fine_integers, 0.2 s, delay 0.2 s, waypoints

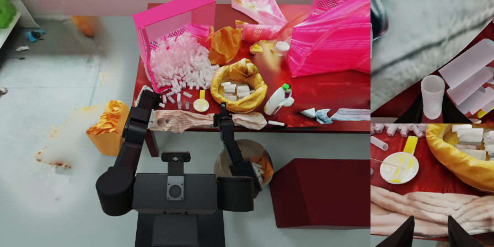R 501 -224 126, 76 6 -65, 8 -100 0, 38. L 645 143 18, 27 -38 -88, 81 -40 42, 20. Camera -144 -30 1198, 48 0 -88, 2 -100 0
50144,-22408,12621,-28241,-1136,-12990,3759,64536,14262,1846,22910,13480,525,2024

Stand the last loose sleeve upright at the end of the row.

50147,-22419,12624,-28223,-1182,-13059,3796,64054,13253,2346,22854,13488,407,1719
